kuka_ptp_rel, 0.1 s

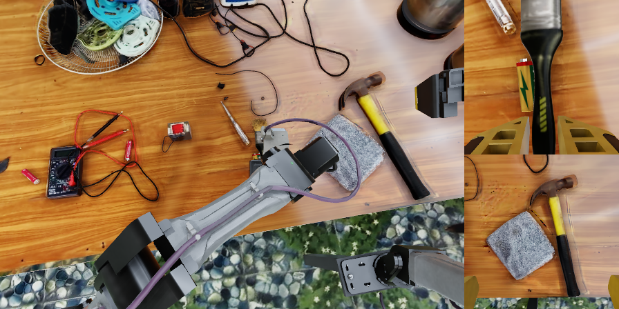R joints -12 78 99 -83 -6 -11, 277 -355 306, 47 0 -88, 0 -100 0, 93. L joints -64 128 102 -55 -22 -53, 264 -80 46, 40 3 -92, -13 -99 -9, 17. Camera 101 27 699, 31 -5 -95, -16 -99 0

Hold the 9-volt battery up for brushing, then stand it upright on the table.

R: PTP_REL {A1 2.01, A2 0.15, A3 -1.07, A4 0.24, A5 0.89, A6 2.08}
R: GRIP(87.7)
L: PTP_REL {A1 1.39, A2 -3.78, A3 -5.09, A4 2.27, A5 1.45, A6 4.19}
L: GRIP(0.0)
